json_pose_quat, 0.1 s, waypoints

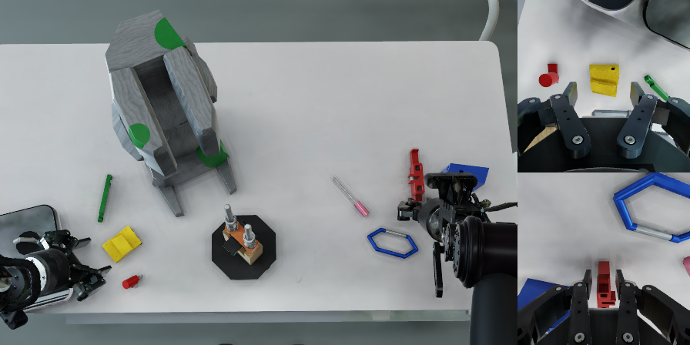R 416 -309 23, 43 2 -90, -5 100 0, 35. L 287 338 60, 32 -38 -87, 76 65 0, 66. Camera 141 18 1183, 28 1 -96, 2 -100 0
{"right": {"position": [0.416, -0.309, 0.023], "rotation": [0.218, -0.022, 0.976, 0.007], "gripper": 0.035}, "left": {"position": [0.287, 0.338, 0.060], "rotation": [0.234, 0.404, 0.878, -0.107], "gripper": 0.066}}

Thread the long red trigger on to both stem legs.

{"right": {"position": [0.417, -0.308, 0.019], "rotation": [0.218, -0.020, 0.976, 0.011], "gripper": 0.000}}
